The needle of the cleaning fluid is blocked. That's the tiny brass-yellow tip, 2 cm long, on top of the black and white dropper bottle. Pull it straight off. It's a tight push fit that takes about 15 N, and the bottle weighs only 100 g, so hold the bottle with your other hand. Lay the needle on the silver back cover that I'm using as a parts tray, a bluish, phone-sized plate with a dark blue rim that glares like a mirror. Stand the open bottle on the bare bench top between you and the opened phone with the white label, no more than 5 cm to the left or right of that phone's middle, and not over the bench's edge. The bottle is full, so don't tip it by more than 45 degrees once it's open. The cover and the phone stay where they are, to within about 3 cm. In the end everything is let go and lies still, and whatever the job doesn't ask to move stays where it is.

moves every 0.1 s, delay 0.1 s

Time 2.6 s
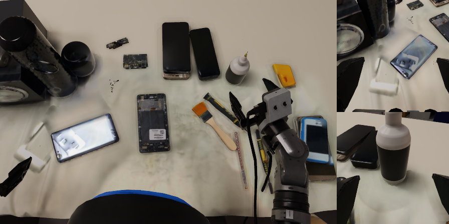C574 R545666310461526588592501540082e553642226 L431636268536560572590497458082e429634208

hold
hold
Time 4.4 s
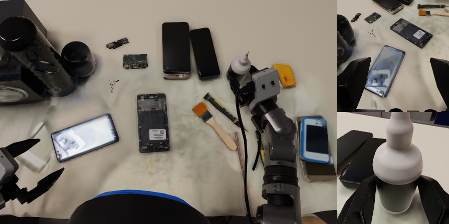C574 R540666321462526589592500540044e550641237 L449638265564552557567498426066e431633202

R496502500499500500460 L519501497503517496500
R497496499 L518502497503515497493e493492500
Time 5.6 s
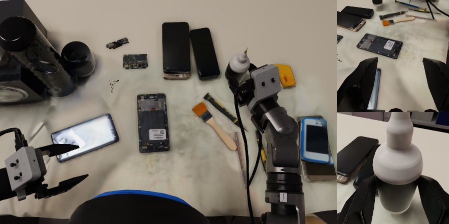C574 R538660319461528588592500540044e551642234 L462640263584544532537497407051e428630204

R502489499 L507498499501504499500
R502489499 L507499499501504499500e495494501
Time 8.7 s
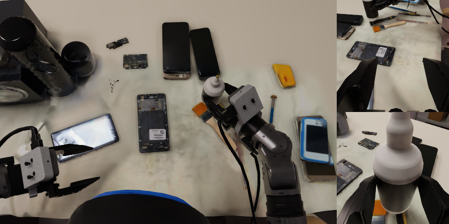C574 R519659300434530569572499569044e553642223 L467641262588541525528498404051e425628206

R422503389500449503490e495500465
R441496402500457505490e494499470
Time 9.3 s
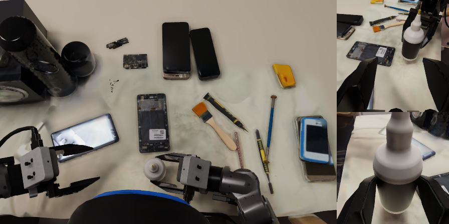C574 R492659261405527515516499599044e552642211 L467641262588541525528498404051e425628206

R496501494
R496502495
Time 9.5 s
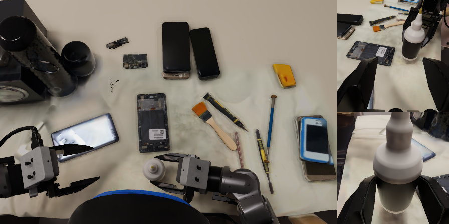C574 R492659261405526515515498599044e552642211 L467641262588541525528498404051e425628206

R496502495
R498502496
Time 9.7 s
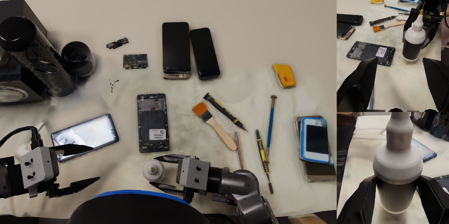C574 R492659260405526515515499599044e551642210 L467641262588541525528498404051e425628206

R499502497
hold
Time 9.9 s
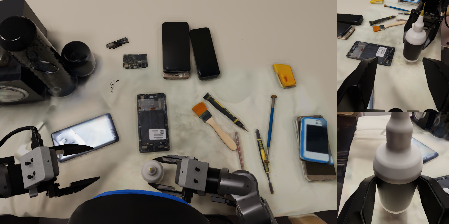C574 R491659260404526514515500599044e551642210 L467641262588541525528498404051e425628206

hold
hold
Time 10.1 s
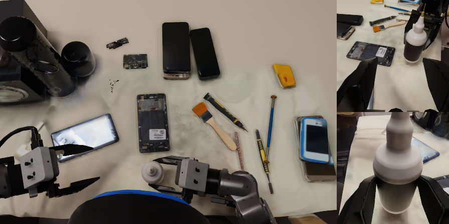C574 R491660259404526514515500599044e551642210 L467641262588541525528498404051e425628206

hold
R500504500 L506501500500503499494
R500507500 L512502499501506498494
R500509500 L515505498500508498500
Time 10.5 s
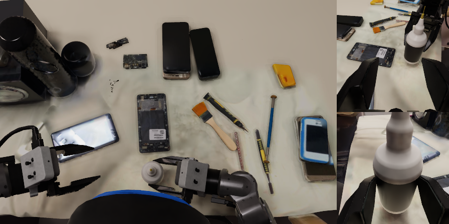C574 R491660259404526514515500599044e551642210 L468640262588540523526498404047e425628207

R500509500 L514506498500508499500
R500509500 L513507498499507500500
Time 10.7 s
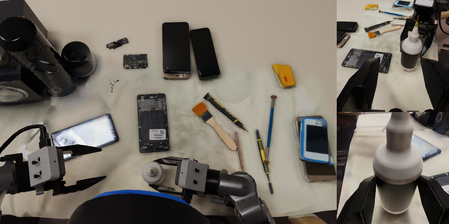C574 R491662259404526514515501599044e551642210 L471640262590538519521499402045e425629208

R500508501 L512506498499506499500
R499505501 L508506498499504500500
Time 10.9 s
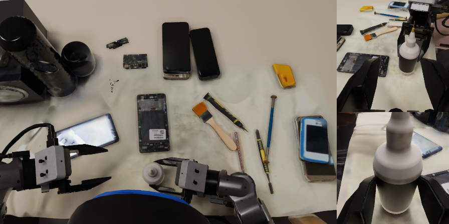C574 R492664259404526514515501599044e550643210 L474641262591537515517499401045e425630210

R499503501 L507505499499505500494
R499502501 L507505499499506500494
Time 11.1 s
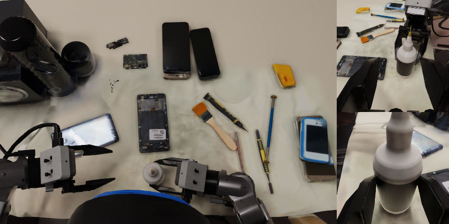C574 R491665259404526514515501599044e550643210 L475641261592537513514499401044e425630211

R500502501 L507505499499506499500
R500502501 L507506498499506499500
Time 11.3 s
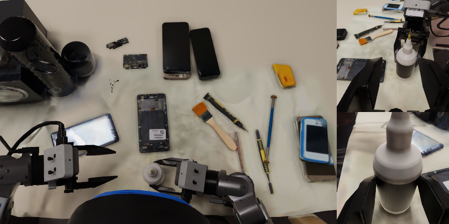C574 R491665259404526514515501599044e550643210 L477642262593536510511499401040e425631213

R500502501 L506505498499505499500
L506504498499505500500
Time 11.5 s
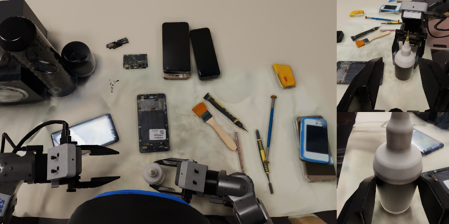C574 R492666259404526514515501599044e550643210 L478642261593535507508499400040e425631214

R499501501 L505504499499505500500
R499501501 L505504499499505500500
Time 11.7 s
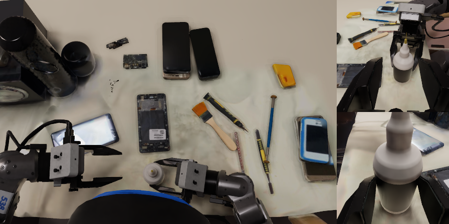C574 R492666259404526514515501599044e550643210 L479642261594534504505499400040e425632216

R500502501 L504505499499504500500
R500501500 L502504499
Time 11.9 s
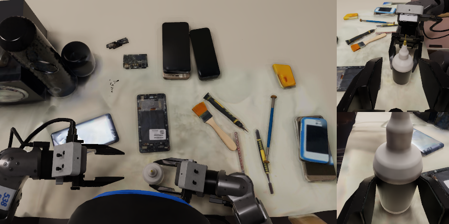C574 R491666259404525514515500599044e550643211 L480643261594534501502499400040e425632217

R500502500 L502504499500502500495
R500502500 L503503499500503500495
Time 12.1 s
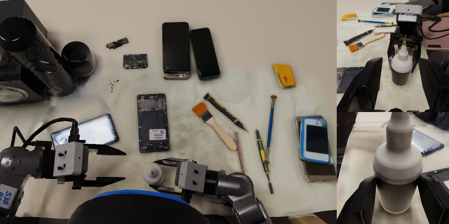C574 R491666259404525514514500599044e550643211 L480643261594533500501498400039e425632217

R500503500 L504503499500504500500e498498507
R500503500 L504503499499505500500e497498508
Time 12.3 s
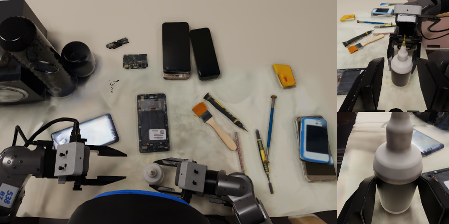C574 R491666259404525514514500599044e549643211 L481643261594533498499499400036e425632218

R501503500 L504503499499505500500
R501503500 L504502499499504499500
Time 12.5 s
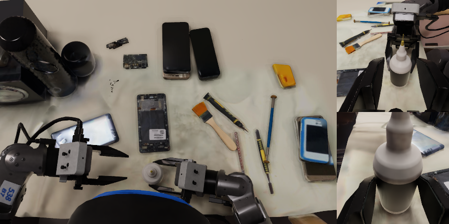C574 R491666259404525514514500599044e549643211 L481644261594534496496499400036e424632219

R500503500 L504503498499504499500
R500504500 L504503498499505499500
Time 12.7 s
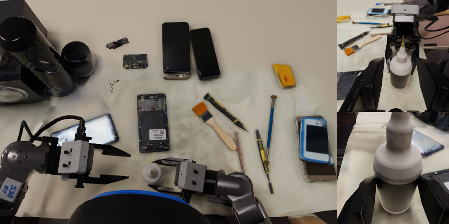C574 R491666259404524514514499599044e549643211 L482644261594533494494499400036e424632221

R501504500 L504503499500505499500
R501503500 L503503500500503500500
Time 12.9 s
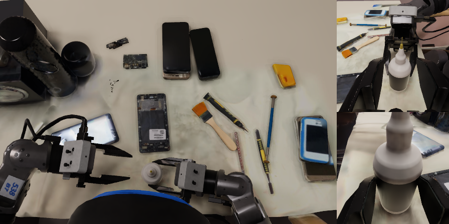C574 R491666259404524514514499599044e549643211 L483644261594532491491499400036e425633222

R501503500 L502503499
R501503500 L501502499
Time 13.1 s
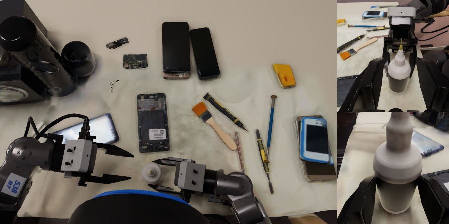C574 R491666259404524514514499599044e549643211 L483644261595531489489499401036e425633222

R501503500
R501503500
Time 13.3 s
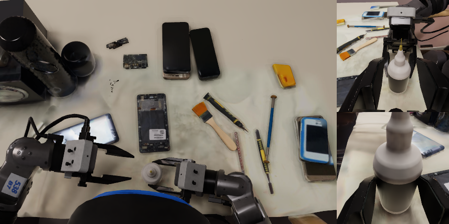C574 R491666259404524514514499599044e549643211 L483644261594531489489499401036e425633222

R501503500
R501503500
R501503500
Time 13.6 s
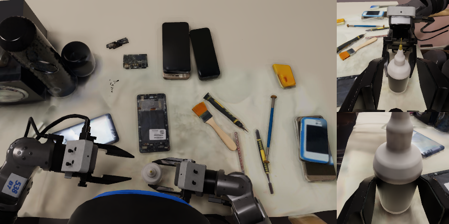C574 R491666259404524514514499599044e549643211 L483644261594531489489499401036e425633222

R501503500
R501503500
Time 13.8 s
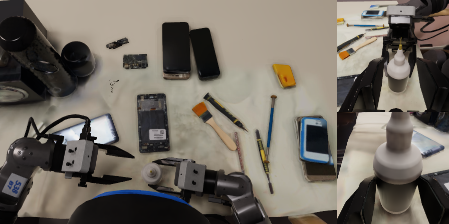C574 R491666259404524514514499599044e549643211 L483644260594532489489499401036e425633222

R501503500
R501503500
R501503500
R501503500
R501503500 L505501500500500500487
R501503500 L511503499500500500487
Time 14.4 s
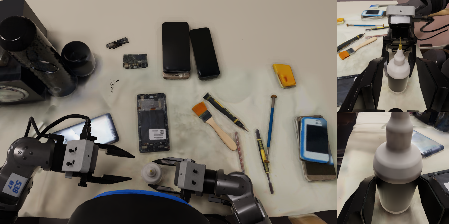C574 R491666259404524514514499599044e549643211 L484644260594532489489499401033e425633222

R501503500 L515504498499500500493
R501503500 L516504497
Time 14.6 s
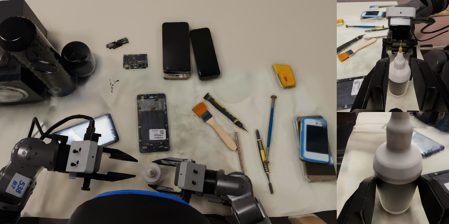C574 R491666259404524514514499599044e549643211 L486645260594531489489499401023e426634223

R501503500 L516504497
R501503500 L516504497
